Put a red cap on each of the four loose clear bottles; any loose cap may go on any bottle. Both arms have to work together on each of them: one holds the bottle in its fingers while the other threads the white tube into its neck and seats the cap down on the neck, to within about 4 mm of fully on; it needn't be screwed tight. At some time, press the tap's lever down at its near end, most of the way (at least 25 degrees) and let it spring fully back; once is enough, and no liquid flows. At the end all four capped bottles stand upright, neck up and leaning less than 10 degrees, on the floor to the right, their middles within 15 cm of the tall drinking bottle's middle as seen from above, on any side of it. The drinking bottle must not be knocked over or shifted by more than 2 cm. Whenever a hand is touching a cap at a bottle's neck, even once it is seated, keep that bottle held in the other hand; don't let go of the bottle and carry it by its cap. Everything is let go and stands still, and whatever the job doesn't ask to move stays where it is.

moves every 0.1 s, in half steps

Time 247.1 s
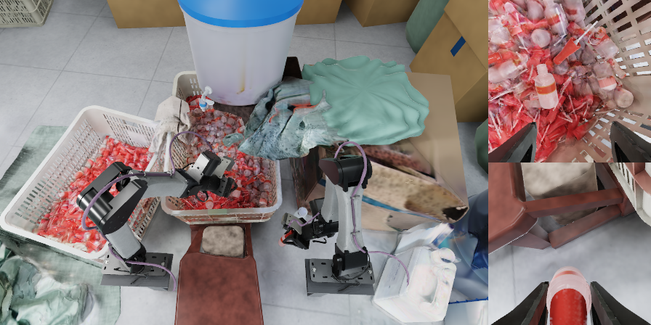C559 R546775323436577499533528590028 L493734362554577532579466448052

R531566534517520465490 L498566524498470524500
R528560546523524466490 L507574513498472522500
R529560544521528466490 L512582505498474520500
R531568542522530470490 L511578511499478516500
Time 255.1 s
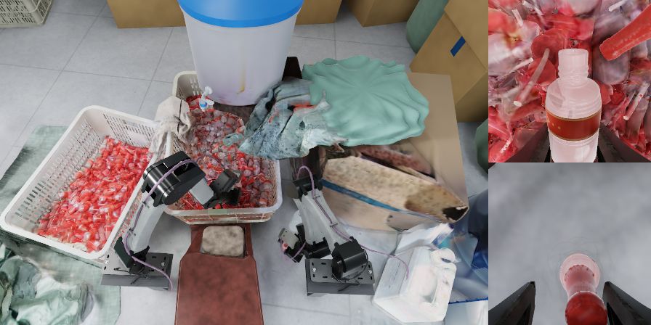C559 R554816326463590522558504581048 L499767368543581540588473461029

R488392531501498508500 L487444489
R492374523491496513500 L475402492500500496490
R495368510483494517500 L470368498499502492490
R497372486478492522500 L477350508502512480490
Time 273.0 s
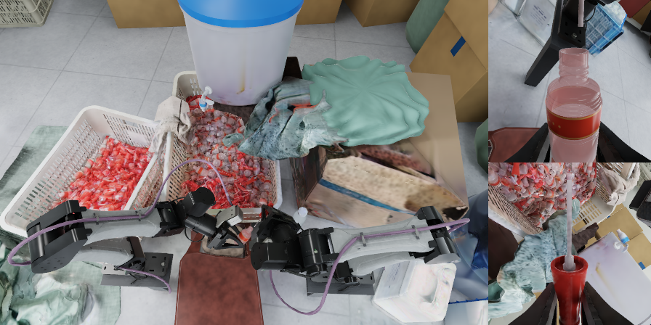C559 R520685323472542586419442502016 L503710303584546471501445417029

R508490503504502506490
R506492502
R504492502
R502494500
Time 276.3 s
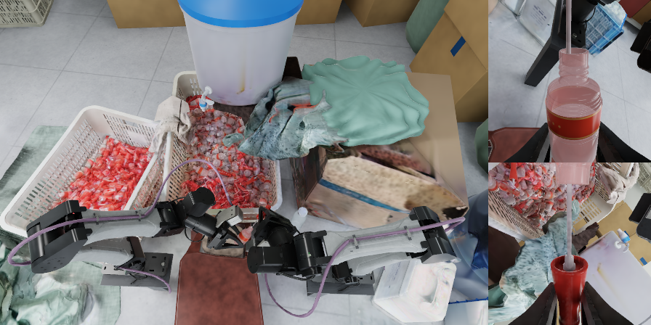C559 R518688323472541587420439503016 L503710303584546471501445417029

R493506492
R489512489
R485516487
R483518485
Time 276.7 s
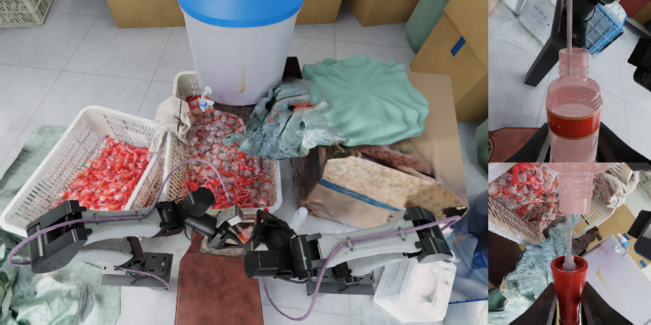C559 R516690321472541587420440502016 L503710303584546471501445417029

R483518485
R483516485
R483516485
R485514487
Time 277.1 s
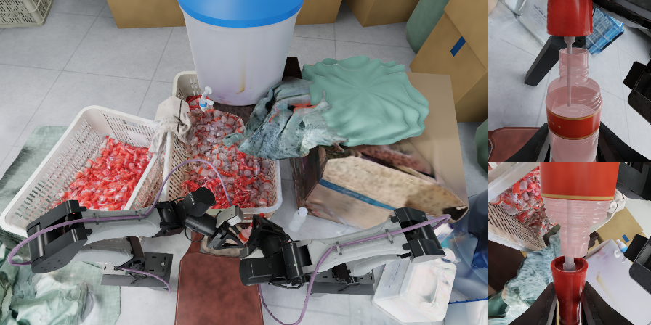C559 R514694319472541587420440503016 L503710303584546471501444417029

R487512489
R487508491
R487508489
R487512489 L502496502
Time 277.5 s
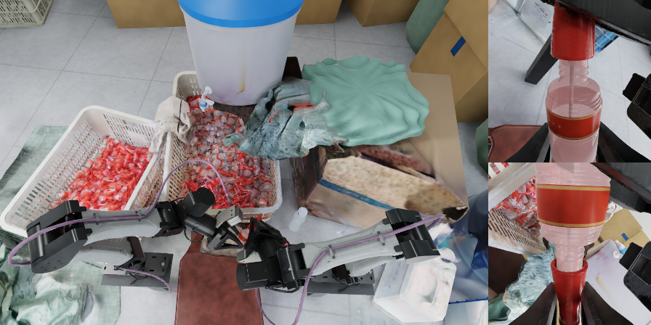C559 R512696318472540587421439502016 L503711303583547471502444417029

R487512489 L504496500
R489508491 L504496500
R494504494 L504496500
R496502494 L504494502
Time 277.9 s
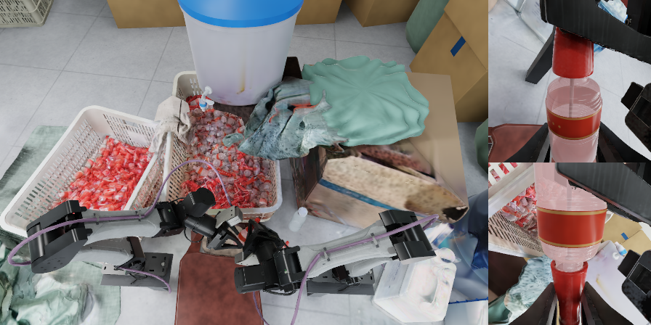C559 R511697317472539587422438502016 L502711303583547471503444417029

R496500494 L504492502
R496500494 L504492502
R496500494 L504492500
R496500494 L504494500
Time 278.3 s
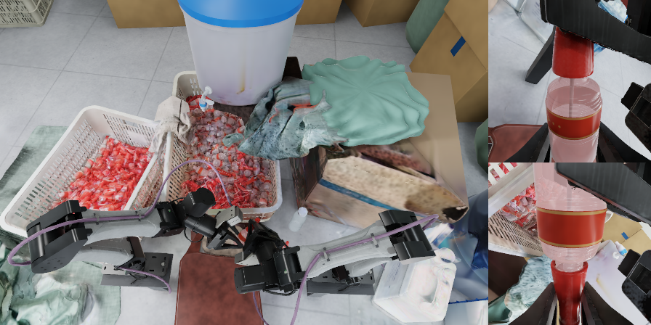C559 R511697317472539588421438502016 L502711303583547471502444417029

R496500494 L504494500
R496502496 L504494500
R496502496 L504496500
R496502496 L502496502
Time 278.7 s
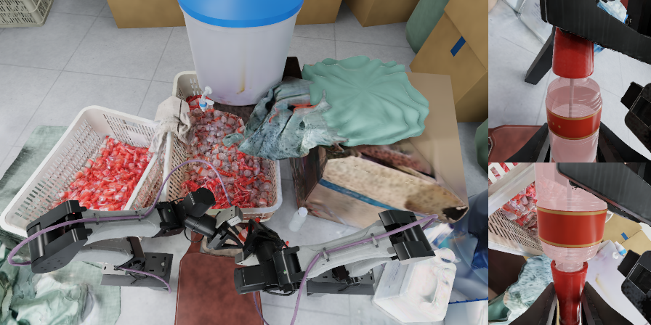C559 R511697317472539588421439502016 L503711303584547471502444417029

R496502496 L502496502
R496504496 L502496502
R498504498 L502496500
R498504498 L502496500
R498504498 L502496502
R498504498 L502496502
R498502498 L502496502
L502496500
L502496502
L502496502
L502496502
L502496500
hold
R500498500500500502527 L502496502
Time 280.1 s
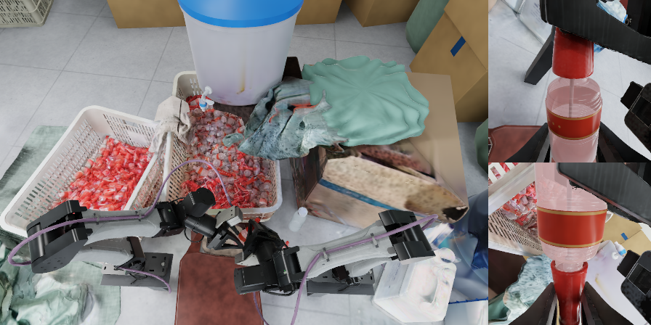C559 R511697317472539588421439502018 L503711303584546470502444417029

R502496504500500500527 L502496502
R504494504496498500522
R511488511498498498500 L494512496497500508490
R515484513490492497500 L488522495493500513490
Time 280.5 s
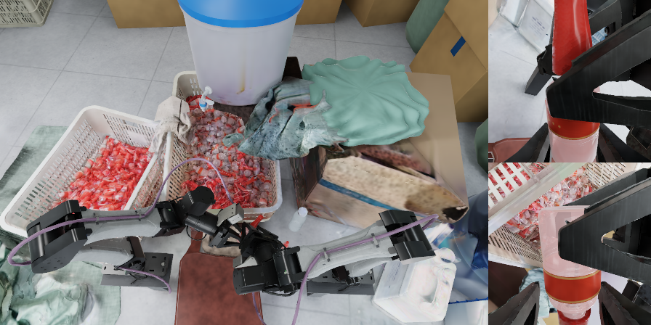C559 R509699314468546583421439504041 L505708304586542472498447415029

R519480515482486497500 L486524495493500513490
R521484518474482496500 L488524495493500513490
R521492516469480492500 L489520493495500510490
R519502511465478491500 L492514495497500508490
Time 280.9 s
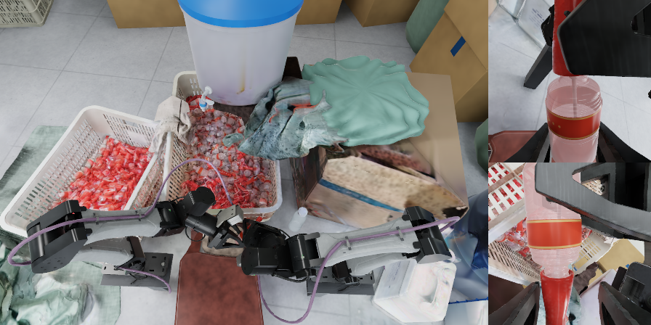C559 R509696316460559570422438507041 L503709303584545470500445417029

R516506505463476489500 L496510498
R516502503461476491500 L498506500
R514498501459478493500
R514494499457478493500
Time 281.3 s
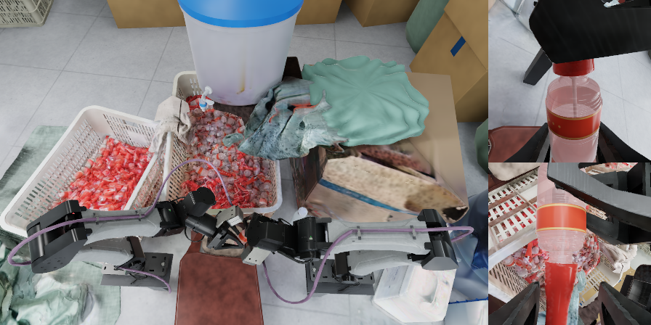C559 R509698317454573550420442513041 L503710303583546470501444417029

R516494495455480493500
R519496492455480493500
R521500490453482494500
R521504488451482494500
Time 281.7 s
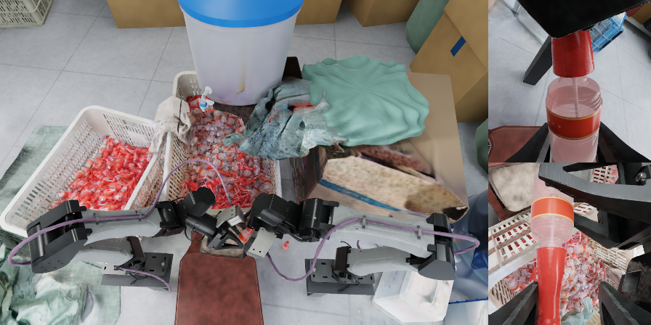C559 R509696317450582528419444520041 L503710303583546470501444417029

R521506486449484492500
R521506484449484492500
R521504482447486494500
R523504482448488496500
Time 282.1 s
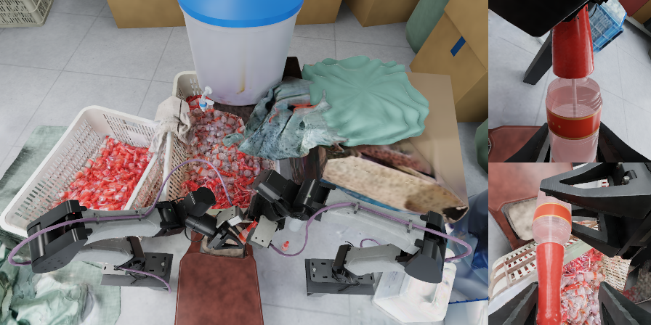C559 R508697318449586504418450528041 L503710303583546470501444417029

R525502480446488496500
R524500478446490498500
R522498478444492498500
R522496476444494498500
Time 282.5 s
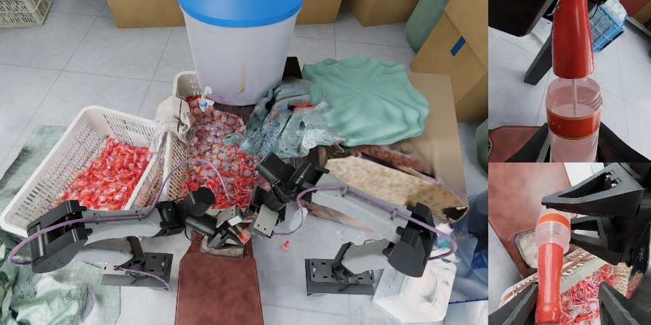C559 R508697318447583480418456536041 L503710303583546470501444417029

R522494476442496500500
R522492476448496500500
R522492476452498500500
R522490476466498499500
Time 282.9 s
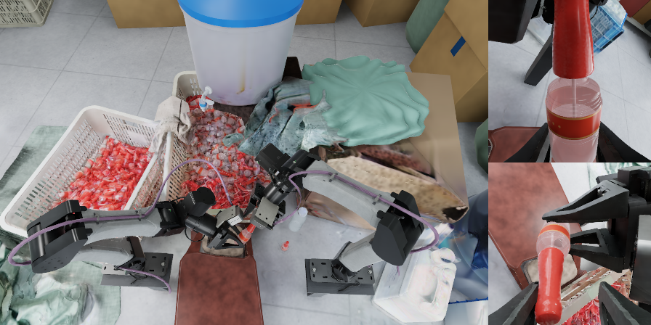C559 R508698317446574461418463544041 L503710303584546470501444417029

R522490478478500496500
R523492482485500493500
R521494486489502491500
R521496488491504491500
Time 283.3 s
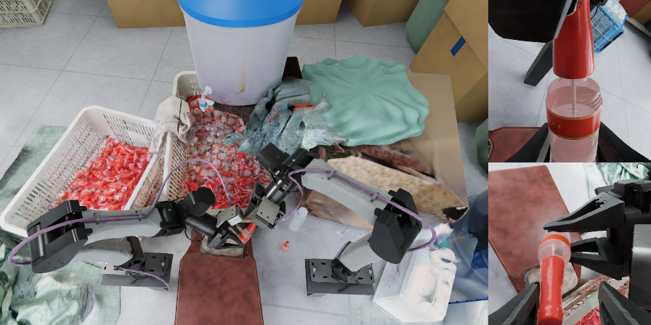C559 R508697316445572457418463544041 L503710303584546470501444417029

R521500490491504491500
R521500492493504490500
R517500493493502492500
R513500493496502494500
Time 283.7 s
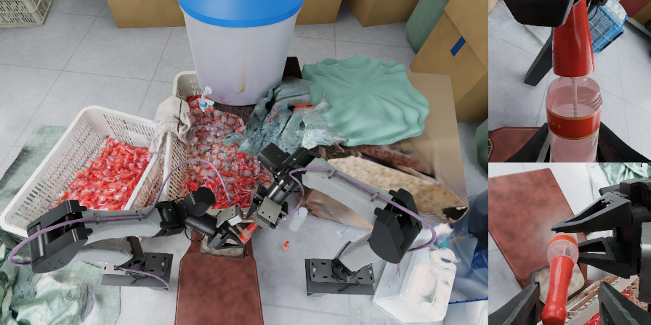C559 R510697315446572456418467546041 L503710303584546470501444417029

R508498495
hold
hold
hold
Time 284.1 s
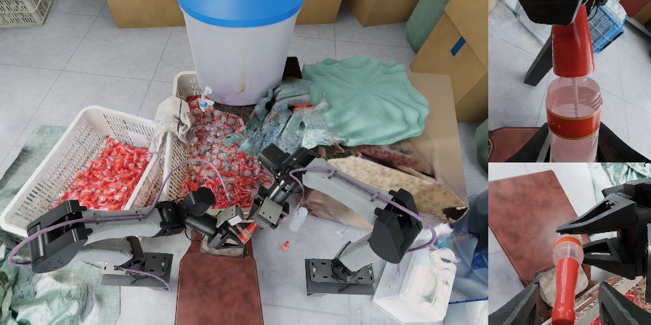C559 R511697314447572455417469547041 L503710303584546470501444417029

hold
hold
hold
hold
hold
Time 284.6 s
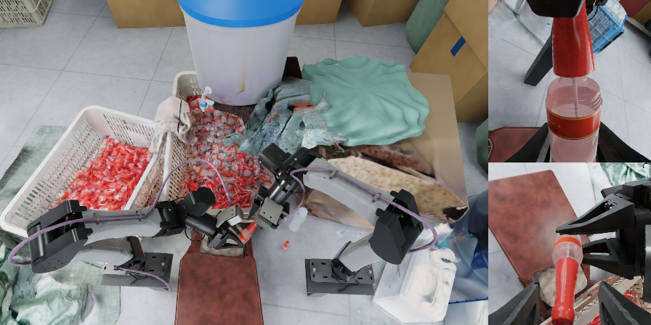C559 R511696314447572455418468547041 L503710303584546470501444417029

R498506498502502502485
R496512494504504504484
R496512494502504502491
R496512496502502502473
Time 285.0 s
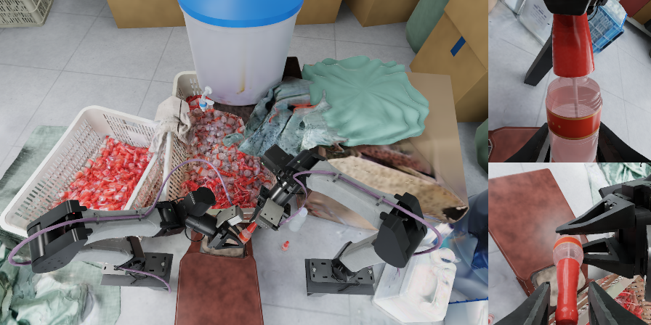C559 R512696314445572457419467548020 L503710303584546471502444417029

R494512500500502500474
R494512498500500500486
R492510499502500502486
R490512497502498502486
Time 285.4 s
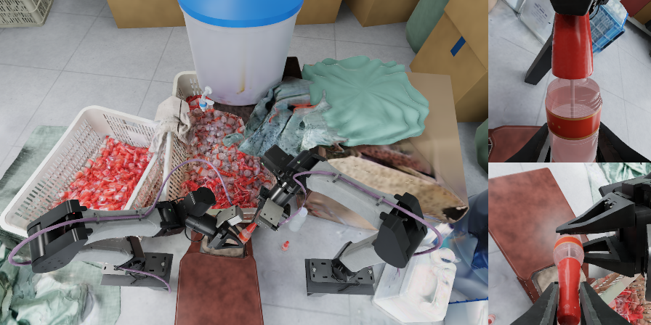C559 R511697314445572457419467549015 L503711303583547470502444417029

R488514495
R487514493 L502494502
R485516493 L504492502
R487512493474532480490 L506490504502500494490
